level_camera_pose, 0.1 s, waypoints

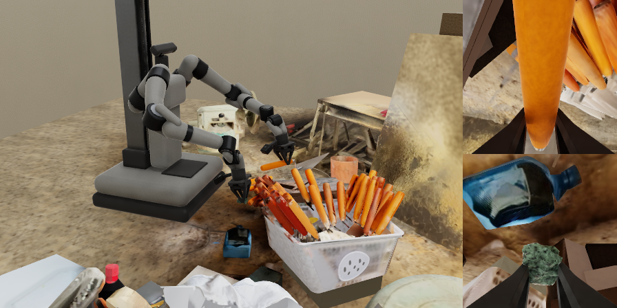R 49 750 1524, 18 98 -9, 37 1 93, 24. L 245 676 1749, 21 97 -7, -51 17 85, 25. Camera 941, 0 34 94, 100 0 0
R512687631518598491537501593024 L561669687521597493449517585025

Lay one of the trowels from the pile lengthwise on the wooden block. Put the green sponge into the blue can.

R510691629515598490542503591020 L561667680526596489460521589000
